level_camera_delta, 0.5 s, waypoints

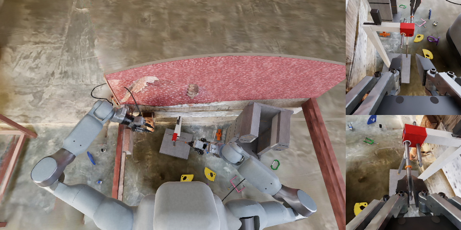R 97 1161 329, -64 69 36, 25 -26 93, 8. L -118 1084 387, 76 64 -12, -16 0 -99, 22. Camera 1549, 0 91 40, 100 0 0

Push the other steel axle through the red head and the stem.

R487500504500500500492 L500500500500500500501
